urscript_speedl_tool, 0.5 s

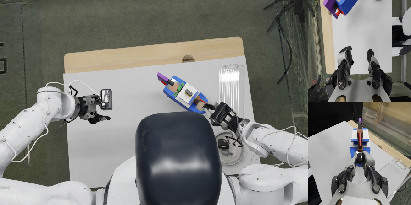R 198 1431 220, -76 36 54, 58 0 82, 11. L -171 1378 198, 65 76 3, 7 -2 -100, 42. Camera 1625, 0 99 16, 100 0 0

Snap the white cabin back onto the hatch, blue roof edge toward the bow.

speedl(in_tool([-0.028, 0.036, -0.082, -0.69, 0.01, 0.25]), a=5) # right
rq_move(255) # right
speedl(in_tool([0.002, -0.001, 0.000, 0.00, 0.00, 0.00]), a=5) # left
rq_move(166) # left
